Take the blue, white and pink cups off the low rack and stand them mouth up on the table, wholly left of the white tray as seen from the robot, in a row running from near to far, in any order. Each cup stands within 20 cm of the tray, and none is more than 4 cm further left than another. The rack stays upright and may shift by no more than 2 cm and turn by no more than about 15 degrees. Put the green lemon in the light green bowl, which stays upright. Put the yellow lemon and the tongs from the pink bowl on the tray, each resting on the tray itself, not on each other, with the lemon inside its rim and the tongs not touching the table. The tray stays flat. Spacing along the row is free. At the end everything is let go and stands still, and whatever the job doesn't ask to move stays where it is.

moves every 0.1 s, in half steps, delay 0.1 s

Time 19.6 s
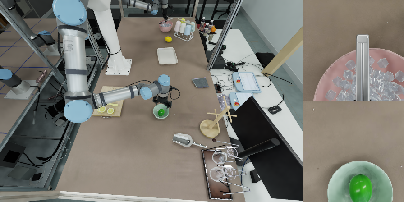C555 R518725389500600500591500459087 L548724742510599504535500406017

L498450484502560504490
L498450484502564504490
L498450482502568504490
L498450484502568504490
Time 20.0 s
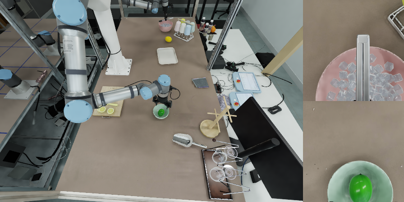C555 R518725389500600500591500459087 L548718741509600503511502401017

L498450482502570504490
L498450482502570504490
L500450482502570504490
L500450482502570504490
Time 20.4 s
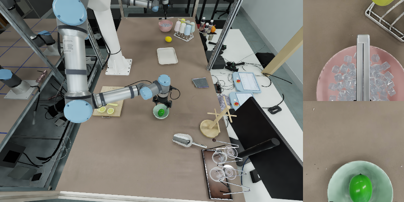C555 R518725389500600500591500459087 L547713739508600501482502402017

L500450482502570502490
L498450482502570502490
L498450482502570502490
L498450482502570504490
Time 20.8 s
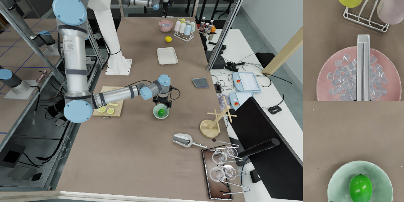C555 R518725389500600500591500459087 L547707737506600500454503411017

L498450482502568504490
L500460486502552504490
L500472490500536502490
L500482494500520500490
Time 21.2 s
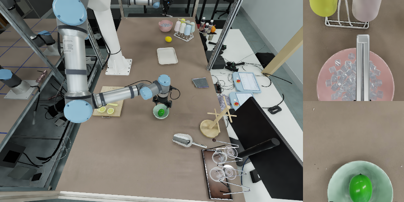C555 R518725389500600500591500459087 L547702735504600499433503426017

L500488496500510500490
L500492498
L500494498
L502496498
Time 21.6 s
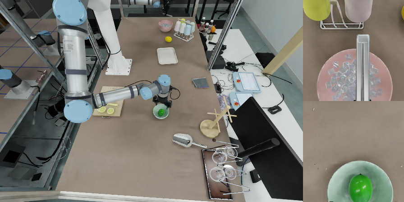C555 R518725389500600500591500459087 L547701735504600499430502429017

L502496498
L502496498
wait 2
L508502486500504500490
L527516441504512502490
L553536373508524504490
L575564284512538506490
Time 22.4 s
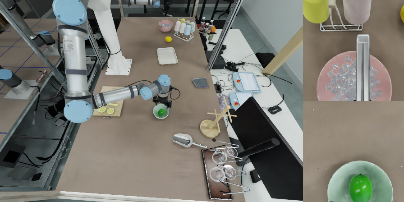C555 R518725389500600500591500459087 L549702731504600500428503431017

L563558306510532506490
L564580234512542506490
L543564293508532504490
L533588211508542506490
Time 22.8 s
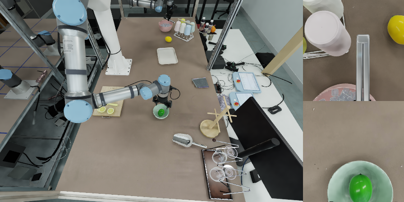C555 R518725389500600500591500459087 L558709704502600505418504443017

L519570273506532504490
L496592186504544504490
L490574254502534504490
L458592173500544504490
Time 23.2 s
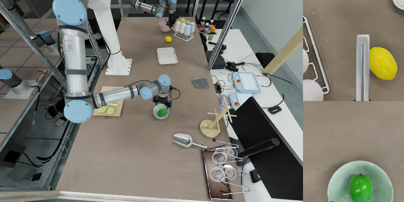C555 R518725389500600500591500459087 L560717677501600507411504455017

L460570245500534502490
L463554311500524502490
L432564254496530502490
L441548309496524502490
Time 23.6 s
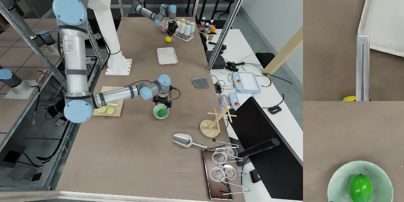C555 R518725389500600500591500459087 L556727643501600506405503470017

L402560232494532504490
L419546290494526502490
L390550253492528502490
L412536316494522502490
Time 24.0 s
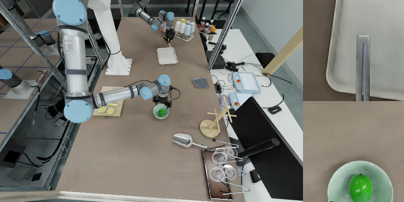C555 R518725389500600500591500459087 L546733614501600504402502482017

L399534308492522502490
L412526342494518502490
L431520386496512502490
L454512425496508502490
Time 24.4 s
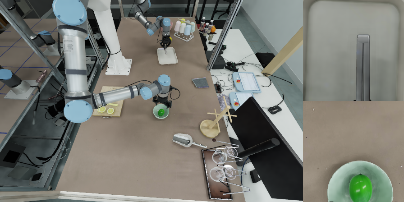C555 R518725389500600500591500459087 L537736595500600501401501489017

L473508461
L486506480
L492504490
L494504494
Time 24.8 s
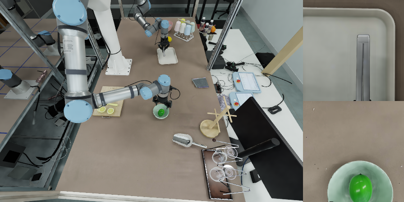C555 R518725389500600500591500459087 L533737588500600500400500492017

L496504496
L496504498
L498502498
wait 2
L498512500
L498524500
L498534500
L498542500502498500490
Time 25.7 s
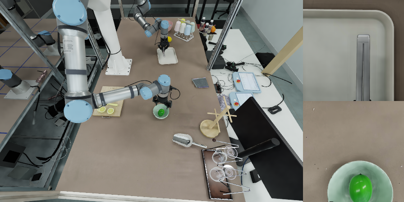C555 R518725389500600500591500459087 L532739588500600500400500492017

L498544500
L498544500
L498536500
L498534500
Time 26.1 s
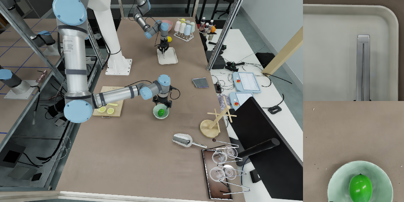C555 R518725389500600500591500459087 L532744588500600500400500491017

L498532502
L498530502
L500528502
L500526502
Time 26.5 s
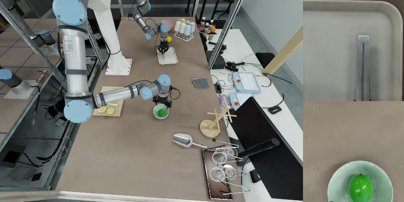C555 R518725389500600500591500459087 L532747588500600501400500491017

L500522500
L500516500
L500512500
L500508500
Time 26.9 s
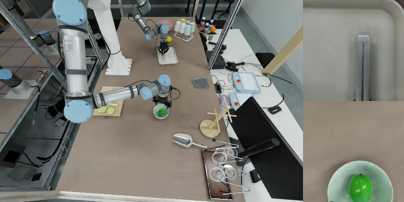C555 R518725389500600500591500459087 L532749588500600501400500491017

L500506502500500500523
L500504502500500500523
L500504502500500500523
L498504502500500500523
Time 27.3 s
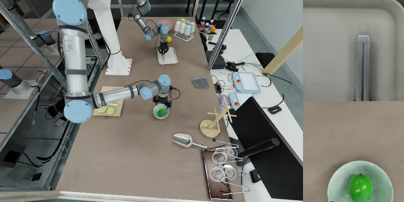C555 R518725389500600500591500459087 L532750588500600500400500491019

L498492502500500500522
L498480502500500500507
L498470502500500500540
L500460502500500500540
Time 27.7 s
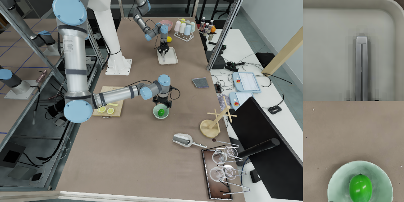C555 R518725389500600500591500459087 L531748587500600500400500492040

L502466504500498500540
L502476504500498500540
L502486504500498500539
L502494504500500500525
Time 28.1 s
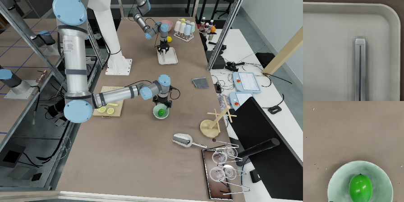C555 R518725389500600500591500459087 L532745587500600500400500491069

L502498504500500500512
L502498504500500500508
L500500506
L500500504
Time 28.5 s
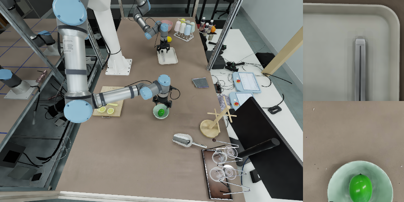C555 R518725389500600500591500459087 L532744587500600500400500491088

L500500504
L502500504
L502500504
L502500504
L502500504
L502500504
L511498522502494500500
L532490571502476500500
L559478643504450500500
L583462720504422500500
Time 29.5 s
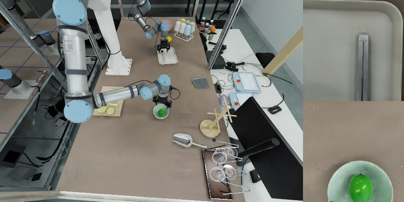C555 R518725389500600500591500459087 L534744593500600501401500486088

L571466692502430500500
L574452740502412500500
L567438774500398498500
L551448725500416498500
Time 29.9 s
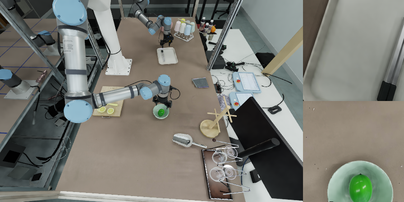C555 R518725389500600500591500459087 L544739620499600502411500454088

L542436749500406498500
L528432747498406498500
L517446694498426500500
L506446680496428500500
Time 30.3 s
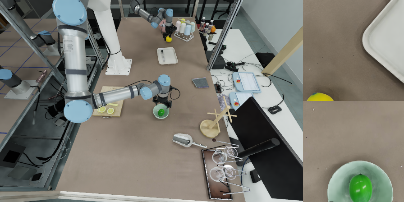C555 R518725389500600500591500459087 L549731650500600502436501423088

L499458636496444500500
L498470594498460500500
L497482558498476500500
L499490530500486500500
